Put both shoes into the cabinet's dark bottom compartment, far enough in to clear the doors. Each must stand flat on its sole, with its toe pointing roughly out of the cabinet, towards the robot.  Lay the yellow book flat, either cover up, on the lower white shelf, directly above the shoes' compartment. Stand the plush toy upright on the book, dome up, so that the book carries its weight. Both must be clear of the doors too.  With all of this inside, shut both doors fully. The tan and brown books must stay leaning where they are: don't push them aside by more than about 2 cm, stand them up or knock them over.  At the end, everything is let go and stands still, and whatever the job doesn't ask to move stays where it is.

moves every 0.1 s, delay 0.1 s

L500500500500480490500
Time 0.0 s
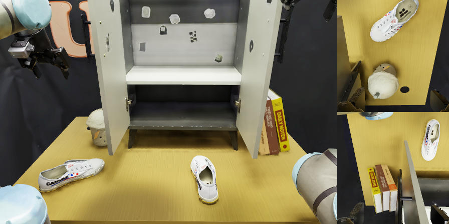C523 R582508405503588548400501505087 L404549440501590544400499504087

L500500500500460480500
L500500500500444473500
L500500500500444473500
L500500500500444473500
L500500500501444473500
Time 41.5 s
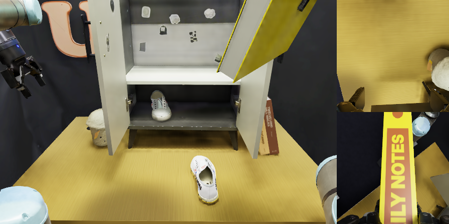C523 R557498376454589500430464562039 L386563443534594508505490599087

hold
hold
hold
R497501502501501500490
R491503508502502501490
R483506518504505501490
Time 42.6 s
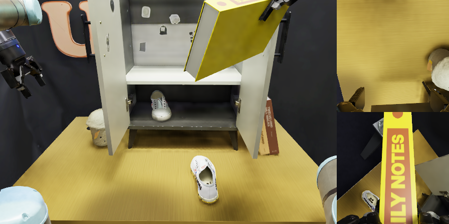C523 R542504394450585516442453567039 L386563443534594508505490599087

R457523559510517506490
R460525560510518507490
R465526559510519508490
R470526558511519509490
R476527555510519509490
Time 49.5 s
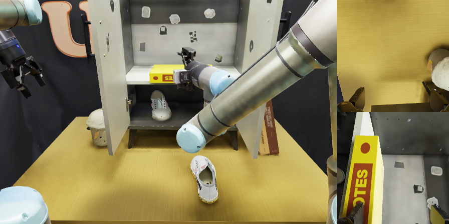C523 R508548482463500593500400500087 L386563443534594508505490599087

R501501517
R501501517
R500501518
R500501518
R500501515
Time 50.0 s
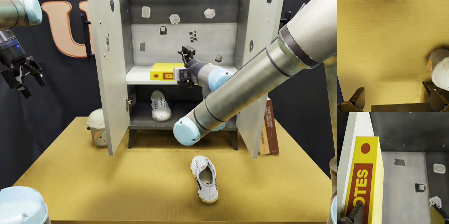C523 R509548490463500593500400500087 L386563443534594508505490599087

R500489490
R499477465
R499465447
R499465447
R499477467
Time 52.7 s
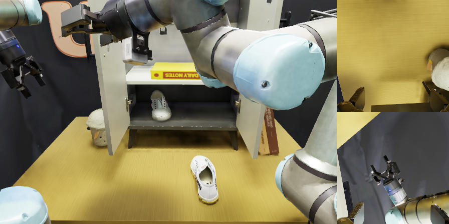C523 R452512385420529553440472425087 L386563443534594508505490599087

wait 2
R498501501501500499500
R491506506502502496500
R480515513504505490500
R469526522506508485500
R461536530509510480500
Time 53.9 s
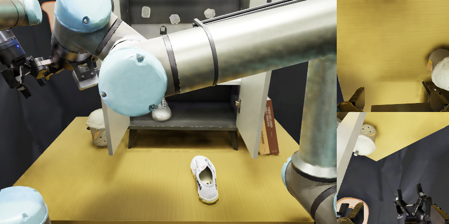C523 R426541410459550576422524442087 L386563443534594508505490599087

R472590577510513462500
R481594581509513462500
R491596582508512462500
R500596582506511463500
R509594578504509464500
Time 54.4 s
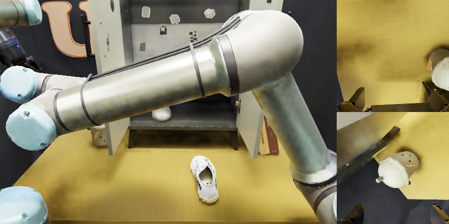C523 R419582446506551586443572461087 L386563443534594508505490599087

R515589572503508466500
R520582564502507470500
R522571555501506474500
R522559544500505479500
R519545533499503484500
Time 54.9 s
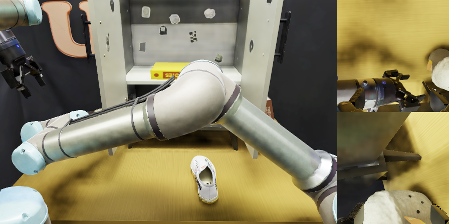C523 R428617473536540584477591466087 L386563443534594508505490599087

R512528520500502490500
R506513510500501495500
R502504503
R501502501
R501502501
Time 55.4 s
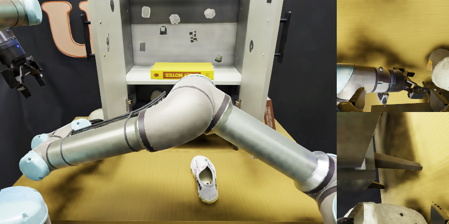C523 R431624477541537583484593467087 L386563443534594508505490599087

R501502501
R501501501
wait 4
L500502505500500499500
L502507519501503497500
L504515540503507494500
L507525560506511492500
L509536575507513490500
L510548585509515488500
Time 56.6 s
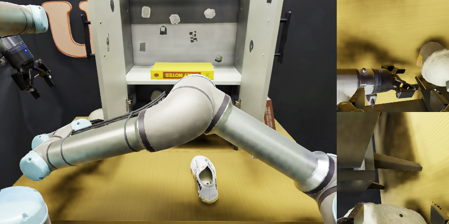C523 R431624478541537583484593466087 L389571462543590509515483597087

L512559590510517487500
L513569589512517486500
L514576584513516486500
L515581575513515486500
L514581564513514488500
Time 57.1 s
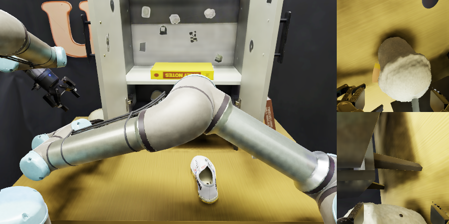C523 R431624478541537583484593466087 L395601500564576510532462587087

L513577552512512489500
L512567540511510491500
L510554528508507493500
L506534516505504496500
L503516507502502498500
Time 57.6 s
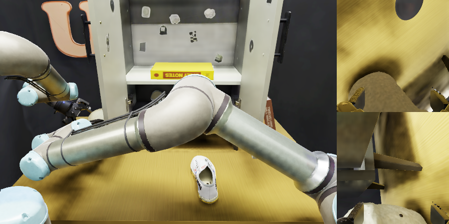C523 R431624478541537583484593466087 L400629517575566511538445575087

L501504502
hold
hold
hold
R500501501500500500460 L501500499500500500482
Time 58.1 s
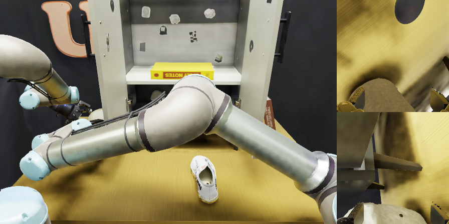C523 R431624478541537583484593466087 L400630517575565510538444574087

R500501501500500500460 L502500499500500500482
R499501502500500500460 L503500498500500500484
R499500502500500500460 L503499499
R499500502500500500460 L503498498
R500500502500500500460 L502498498
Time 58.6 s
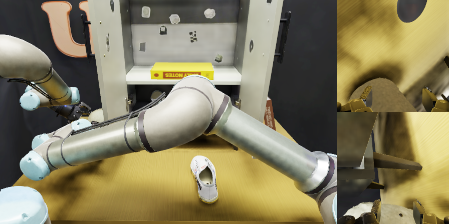C523 R431624478541537583484593466034 L401630516575565510538445574069

R499500501500500500466 L502498498
R499500502500500500482 L502498499
R499501502500500500493 L502498499
R499501503 L503498498
R499501503 L502498498
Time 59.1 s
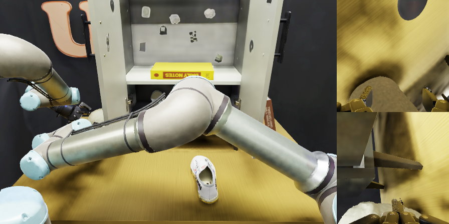C523 R431625479541537583484593466000 L402630516575565510538445574069

R499500503 L503498498
R499501503 L502498499
R499500502 L503498499
R499501502 L502497499
R499500502 L502498498
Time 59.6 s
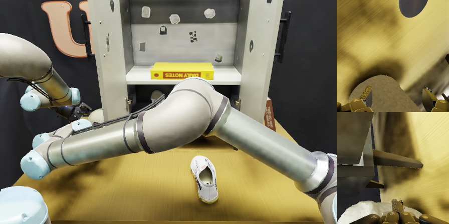C523 R431625480541537583484593466000 L403630515575565510538445574069

R499500503 L502498498
R499500503 L502498499
R499501503 L502498499
R499501503 L502498499
R499501503 L502498498
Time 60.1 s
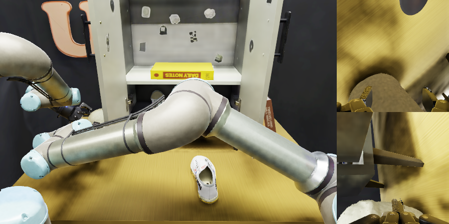C523 R430625481541537583484593466000 L403630514575565510538445574069

R499500503 L502498499
R499500502 L502498499
R499500503 L502498499
R499501503 L502498499
R499501503 L502498499
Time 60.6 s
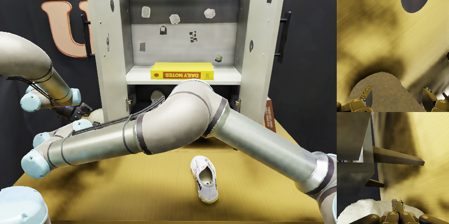C523 R430625482541537583484593466000 L404630513575565510538445574069

R499501502 L502498499
R499500503 L502498499
R499500503 L502498499
R499500503 L502498499
R499501502 L501498499
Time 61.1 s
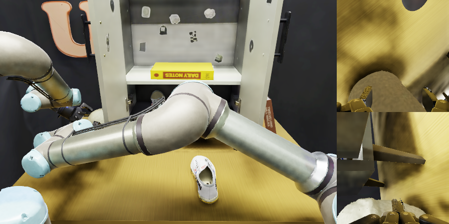C523 R430625483541537583484593466000 L404630513575565510538445574069

R499501503 L501498499
R499501503 L501498499
R499500503 L502498499
R499500502 L502498499
R499500503
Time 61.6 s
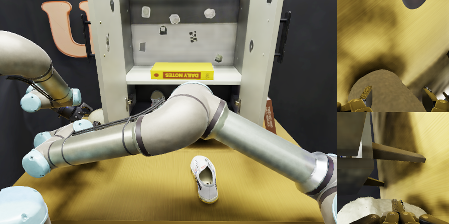C523 R429626484541537583484593466000 L405630513575565510538445574069

R499501503
R499501503
R498501502 L501500499
R498500502
R498500503
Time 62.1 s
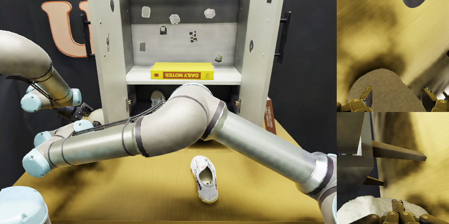C523 R428626485541537583484593466000 L405630512575565510538444574069

R499500503
R499501503 L501500500
R499501502 L501500499
hold
R499500502 L501500498
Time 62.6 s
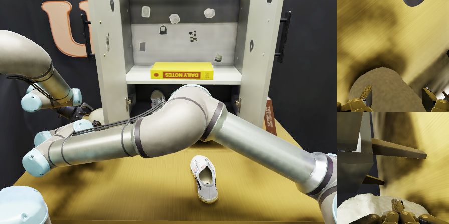C523 R428626486541537583484593466000 L405630512575565510538444574069

R499499502 L502500499
R499499502 L502500498
R499499501 L502500499
R498500501 L501500498
R498500502 L502500499
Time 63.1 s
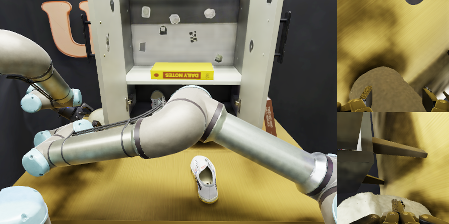C523 R428626487541537583484593466000 L406630512575565510538444574069

R498500502 L502500498
R500500500 L500500500
R500500500
R501500499 L499500501
R500498499
